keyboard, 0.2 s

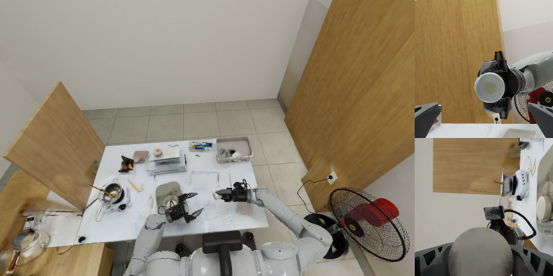R 43 1021 444, -100 -7 3, -7 100 1, 46. L -61 1029 412, 91 -21 35, 39 13 -91, 79. Camera 1201, -1 76 65, 100 1 0

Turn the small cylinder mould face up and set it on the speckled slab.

R> a2 r3 k2 e1 j1 x46 L> d1 r1
